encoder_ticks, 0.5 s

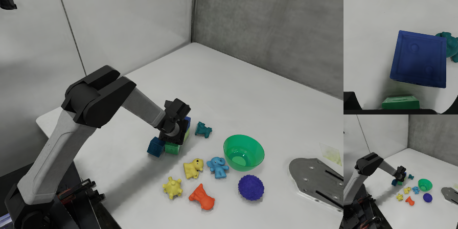R joints -2 139 82 -1 -17 -23, 502 12 40, 53 27 -80, 44 -90 -1, 46. Camera 93 -361 718, 53 50 -69, 68 -73 0
2021,3629,2986,2042,1857,1786,46

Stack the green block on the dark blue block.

2021,3610,2996,2009,1860,1785,0
